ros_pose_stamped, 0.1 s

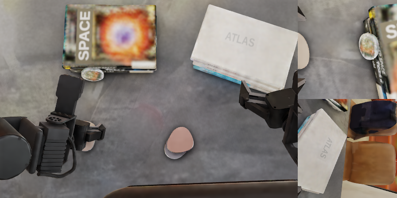R 368 -214 162, 82 15 -55, 18 -98 -1, 107. L 296 198 33, 34 -9 -94, -26 -97 0, 89. Camera 154 38 911, 22 -1 -98, -2 -100 0
right_pose: {position: {x: 0.3684, y: -0.2145, z: 0.1621}, orientation: {x: -0.878, y: -0.076, z: -0.471, w: 0.046}}
right_gripper: {position: 0.1066}
left_pose: {position: {x: 0.2961, y: 0.1976, z: 0.0326}, orientation: {x: 0.976, y: -0.127, z: 0.175, w: 0.023}}
left_gripper: {position: 0.0893}

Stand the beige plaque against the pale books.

left_pose: {position: {x: 0.2976, y: 0.1964, z: 0.0279}, orientation: {x: 0.978, y: -0.110, z: 0.176, w: 0.020}}
left_gripper: {position: 0.0836}
